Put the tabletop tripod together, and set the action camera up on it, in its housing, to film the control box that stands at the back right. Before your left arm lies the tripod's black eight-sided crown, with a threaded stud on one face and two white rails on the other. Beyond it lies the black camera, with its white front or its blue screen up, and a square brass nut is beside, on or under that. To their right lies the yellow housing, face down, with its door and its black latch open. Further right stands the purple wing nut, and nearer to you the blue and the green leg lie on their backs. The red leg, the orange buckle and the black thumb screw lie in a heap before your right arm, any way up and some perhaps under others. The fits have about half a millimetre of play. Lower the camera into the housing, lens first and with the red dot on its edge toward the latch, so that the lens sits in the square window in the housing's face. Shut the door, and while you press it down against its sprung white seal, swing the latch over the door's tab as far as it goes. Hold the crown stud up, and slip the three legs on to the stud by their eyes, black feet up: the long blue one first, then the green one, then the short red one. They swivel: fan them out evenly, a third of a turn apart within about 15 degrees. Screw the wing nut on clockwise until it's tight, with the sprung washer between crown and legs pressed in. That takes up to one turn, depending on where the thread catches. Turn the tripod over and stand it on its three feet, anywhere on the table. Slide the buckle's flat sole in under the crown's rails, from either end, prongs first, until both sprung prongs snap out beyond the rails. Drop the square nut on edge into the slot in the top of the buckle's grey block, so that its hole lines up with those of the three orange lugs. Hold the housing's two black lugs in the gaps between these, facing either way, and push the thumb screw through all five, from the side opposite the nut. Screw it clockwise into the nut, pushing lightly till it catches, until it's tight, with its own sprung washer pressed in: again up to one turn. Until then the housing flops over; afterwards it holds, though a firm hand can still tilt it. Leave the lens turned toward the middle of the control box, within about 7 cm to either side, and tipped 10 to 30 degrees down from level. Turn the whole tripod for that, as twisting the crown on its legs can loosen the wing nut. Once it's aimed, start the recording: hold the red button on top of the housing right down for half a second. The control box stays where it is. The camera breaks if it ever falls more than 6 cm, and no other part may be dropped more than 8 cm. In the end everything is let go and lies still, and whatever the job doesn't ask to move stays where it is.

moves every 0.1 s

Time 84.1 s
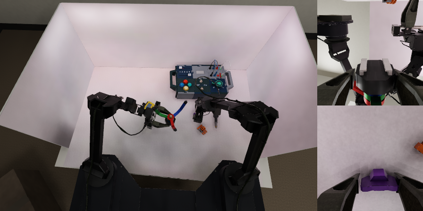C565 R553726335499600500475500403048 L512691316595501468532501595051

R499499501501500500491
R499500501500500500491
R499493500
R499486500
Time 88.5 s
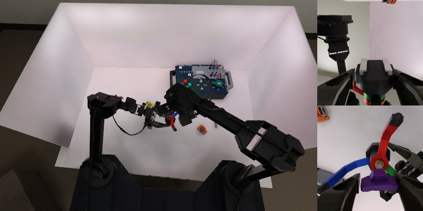C565 R512672318499600499410499457048 L512691316595501468532501595051

R500510494
R499503496
R499501497
R499500496
R499500496
R500500496
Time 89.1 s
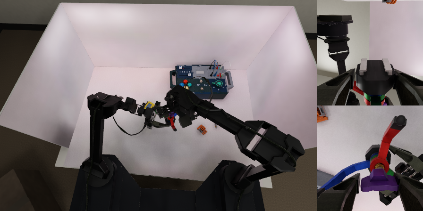C565 R512674317499600499410499456048 L512691316595501468532501595051

R500499497
R499498498
R499498499
hold
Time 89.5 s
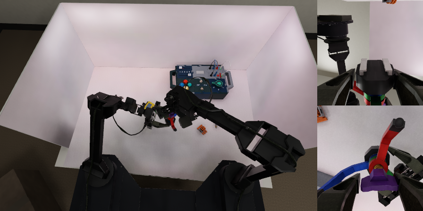C565 R512674317499600499410498455048 L512691316595501468532501595051

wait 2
R500501500
R500502500
R500505500500501499490
R500507500
R500508500
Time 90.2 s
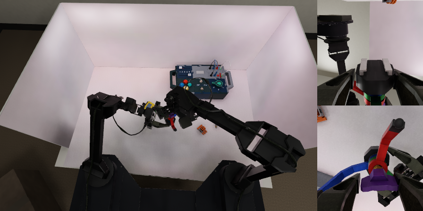C565 R511675317498600499411498455048 L512691316595501468532501595051

R500507500
R500506500
R500506500
R500505500
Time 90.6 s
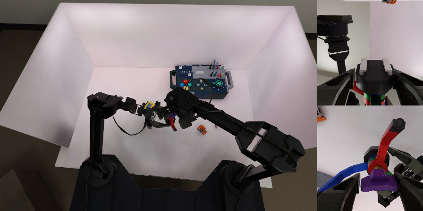C565 R511676317498600500410498456048 L512691316595501468532501595051

R501505500
R500503500
hold
hold
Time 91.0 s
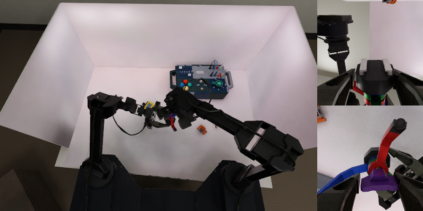C565 R511677317499600499410499456048 L512691316595501468532501595051

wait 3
R500501500
R500503500
R500504500
R500506499
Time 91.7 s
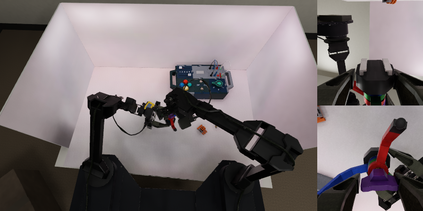C565 R511677317499600499410499456048 L512691316595501468532501595051

R500507500
R500507500
R500506500
R500504499
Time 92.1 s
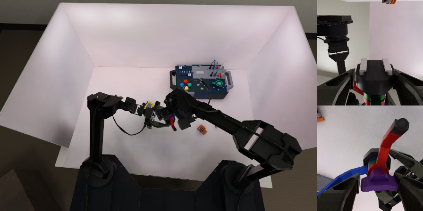C565 R511679317499600500410499456048 L512691316595502468532501595051

R500503499
R501503499
R501504499
R501503499
R501503499
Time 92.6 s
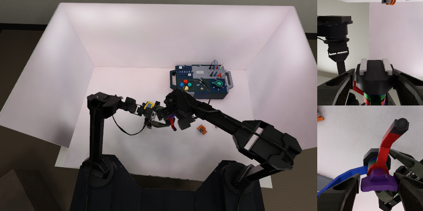C565 R511679317498600500410499456048 L512692316595502468532501595051

R501503499
R501503499
R501503499
R501503499
R501503499
R501503499
R501503499
R501503499499509499490
R501503499499517499490
R501503499499532499490
R500503499499543499490
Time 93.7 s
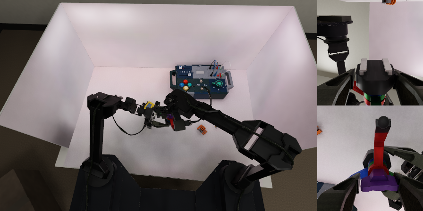C565 R511679317498600500401499485048 L512692316595502468532501595051

R500503499498549499490
R500503500498550499490
R500502500498550499490
R500502501498551499490
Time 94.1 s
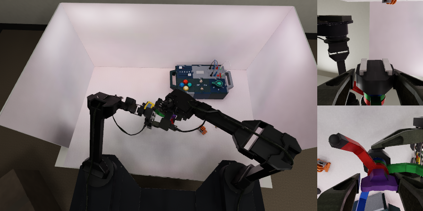C565 R511679317499600500412499548048 L512691316595502468532501595051

R500502501498551499490
R500502501499551499490
R500501501499551499490
R500501502499551499490
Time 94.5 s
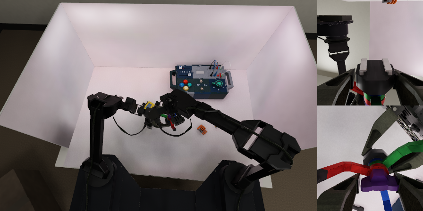C565 R511680317499600499462500592048 L512691316595502468532501595051

R500501502499550499490
R500500503499551499490
R500500503499551500490
R500500503499550500490
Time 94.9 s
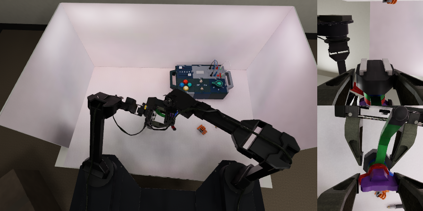C565 R511680317499600499527501596048 L512691316595501468532501595051

R500500502499539500490
R500500502499529500490
R500500502499516500490
R500500502500506500490
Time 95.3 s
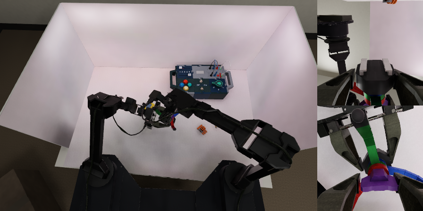C565 R511680317499600499556501583048 L512691316595501468532501595051

R499499502
R499499502
R500499502
R500499503
R500499503
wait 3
R500500501500501501514
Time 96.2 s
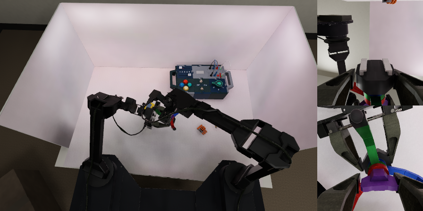C565 R511680317499600499556501583049 L512691316595501468532501595051

R499499501500501501514
R500499501500500500509
R500498500
R500498500
R499498501
R500490501
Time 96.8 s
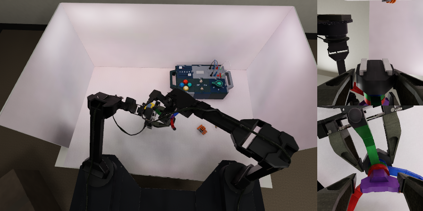C565 R511680317499600498557502582060 L512691316595501468532501595051

R500482501
R499470505502491502500
R498461508504482504500
R498463512506469506500
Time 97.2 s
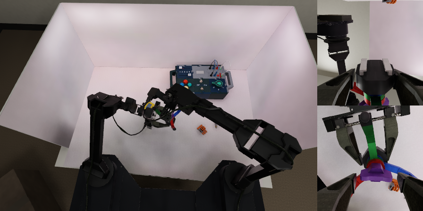C565 R511672319498600499542501591060 L512691316595501468532501595051

R499470514507461505500
R503479512506457503500
R506485510505456502500
R510495505503456500472
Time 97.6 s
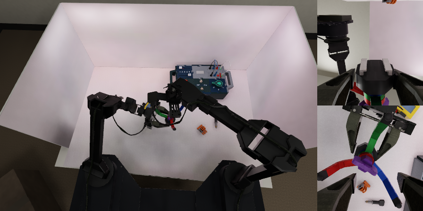C565 R512667323496600503488497599054 L512691316595501468532501595051

R512501503501456498472
R514512498499461497484
R516522495497466496500
R511530494497480497500
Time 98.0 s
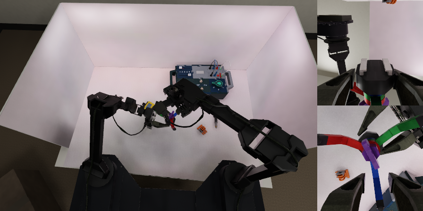C565 R516671323498600501443498582033 L512691316595501468532501595051

R507536496498491498500
R504535496499497499500
R503532497
R503527497
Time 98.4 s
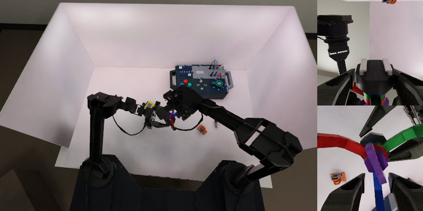C565 R516682323498600500439499580033 L512691316595501468532501595051

R503523497
R503517497
R503513497
R503509497
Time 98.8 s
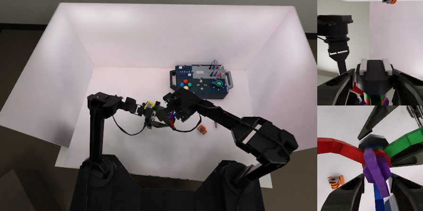C565 R516686323498600500439499580033 L512691316595501468532501595051

R503506497
R503505497
R504505497
R503504497
R503504497
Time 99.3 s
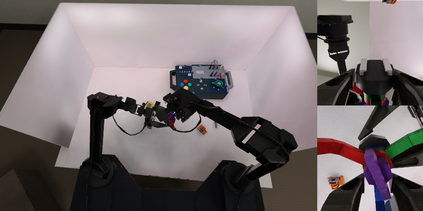C565 R517687322499600500439499579033 L512691316595501468532501595051

R503503498
R502502499
hold
hold
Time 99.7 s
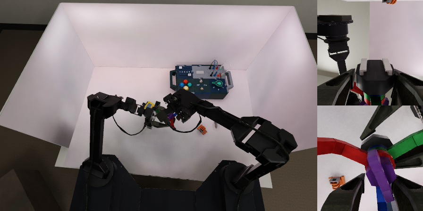C565 R517688322499600499439500579033 L512691316595501468532501595051

hold
hold
R500500500500500500474
R500500500500500500474
R500500500500500500487
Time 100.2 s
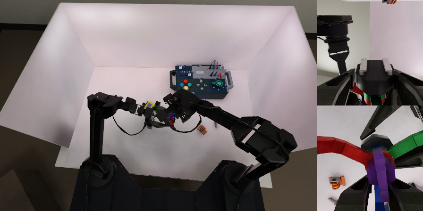C565 R517688322499600500439500579013 L512691316595502468532501595051

R500500499500500500495
R500500499500500500495
R500500499500500500495
R501500498500507499490
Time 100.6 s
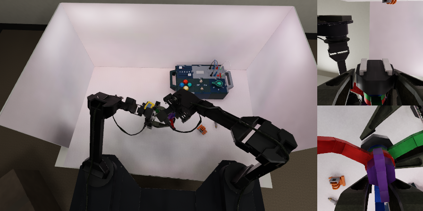C565 R517688322499600499440500580013 L512691316595502468532501595051

R502500496499514499490
R503499493500527499490
R504500490500535499490
R504499488500540500490
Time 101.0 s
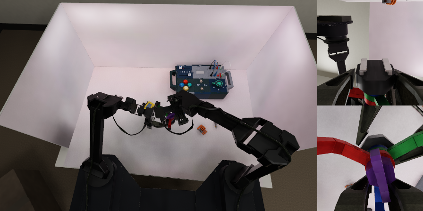C565 R518688320500600499472501596013 L512692316595502468532501595051

R503499488500541500490
R501499487500541499490
R499499487500541499490
R498499488500541499490
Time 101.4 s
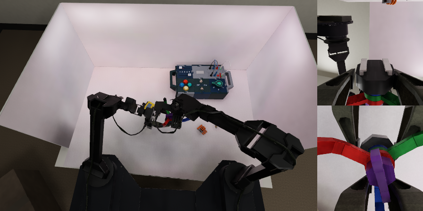C565 R519688315500600498525502597013 L512692316595502468532501595051

R496499488500541499490
R494499489501541499490
R493499489501541499490
R492499490500541500490
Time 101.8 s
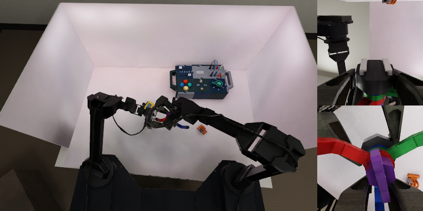C565 R517688312500600498571502570013 L512691316595502468532501595051

R491499492500541499490
R489499493500541499490
R489500495501541499490
R489499498501534500490
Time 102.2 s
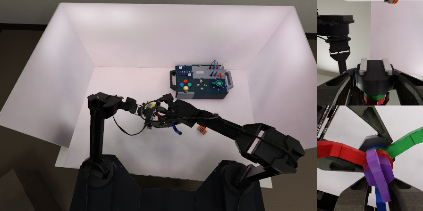C565 R514688309500600498596500528014 L512691315594501467533501594051

R490500499500526500490 L500501502
R492500500500515501490
R493500500500508501490
R494500501500505501490
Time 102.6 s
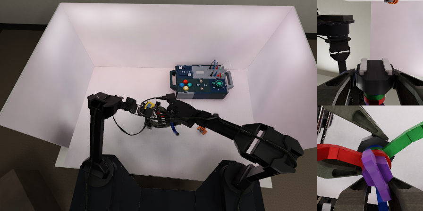C565 R514688309500600498599500513015 L512691315594501467533501594051

R494500501500504501490
R495500501500504501490
R495499501500504501490
R495499501
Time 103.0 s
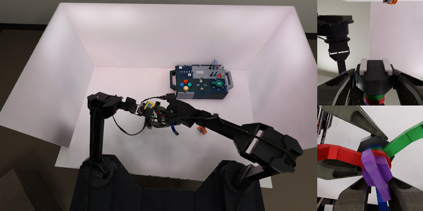C565 R513688309500600498599500511015 L512691316595502468532501595051

R496499500
R497500500
R497500500
R496499499
R496499499
R496499499
R496499499
R496499499
R496499499
R495499499500506501490
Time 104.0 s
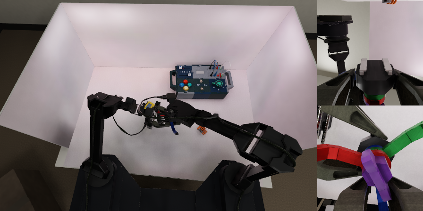C565 R513688309500600498600500508015 L512691316595502468532501595051

R493500499500512501490
R490499500500523500490
R488500500500532500490
R486499501500537500490
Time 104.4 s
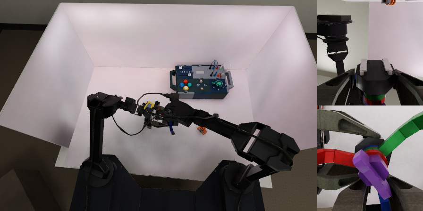C565 R511688309500600498598499478017 L511692317595502469531502595052

R485499502500538500490 L501499498
R488499503500531501490 L502498498
R490499503500523501490 L502498497
R493499503500513502490 L502498497
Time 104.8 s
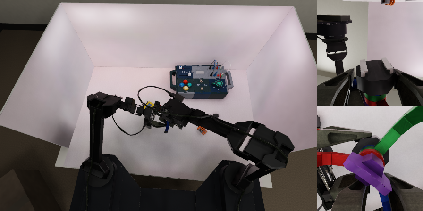C565 R508688310501600498585499447018 L511692317595502469531503595054

R495499502500506502490 L502498497
R496500501500503501490 L502498497
R496499501 L502498497
R496499501 L502499496
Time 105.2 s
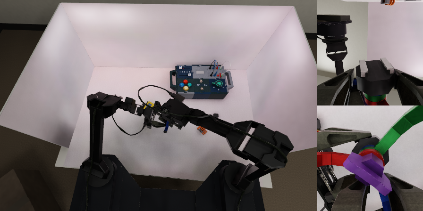C565 R508688310501600498584499445018 L511692317595502469530503595054

R497499502 L502499496
R497499501 L502499496
R497499501 L502499496
R497499501 L502499497
R497499501 L502499496
R497499501 L502499497
R497499501 L502499497
R497499501 L502499497
R497499501 L502499497
R497499501500502502514 L502499497
R497499501500502502511 L502499497
R497499502500501502507 L502499497
